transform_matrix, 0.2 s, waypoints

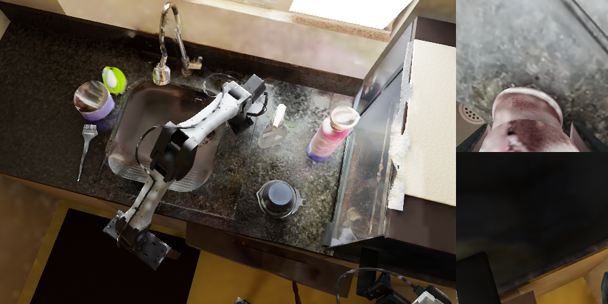R 272 -402 298, 82 0 -57, -3 -100 -4, 98. L 493 187 28, 10 7 -99, -40 -91 -10, 50. Camera 79 -62 1118, 27 19 -94, 56 -83 0
right matrix: 0.565 -0.029 0.825 0.272 -0.053 -0.999 0.001 -0.402 0.824 -0.044 -0.565 0.298; gripper: 0.098
left matrix: 0.910 -0.402 0.098 0.493 -0.409 -0.910 0.068 0.187 0.062 -0.102 -0.993 0.028; gripper: 0.050

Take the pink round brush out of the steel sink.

right matrix: 0.564 -0.029 0.825 0.272 -0.053 -0.999 0.001 -0.401 0.824 -0.044 -0.565 0.298
left matrix: 0.897 -0.440 0.048 0.476 -0.443 -0.895 0.061 0.182 0.016 -0.076 -0.997 0.025; gripper: 0.039
